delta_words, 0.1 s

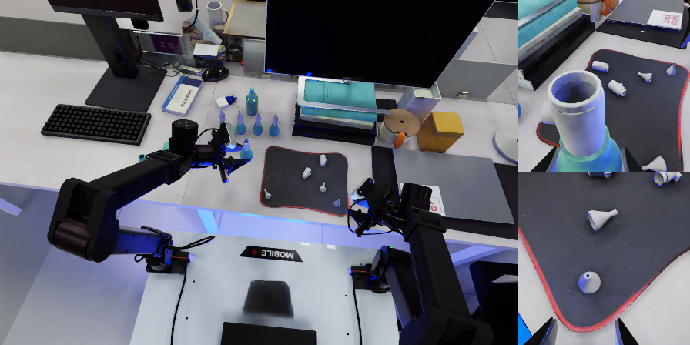R 291 763 318, -49 71 51, 71 -2 71, 37. L -29 670 438, 92 32 24, 25 0 -97, 38. Camera 819, 1 87 49, 100 -1 0

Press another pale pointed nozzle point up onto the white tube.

R left 7 down 7 away 4 tipleft 1 open 1 L right 0 close 38
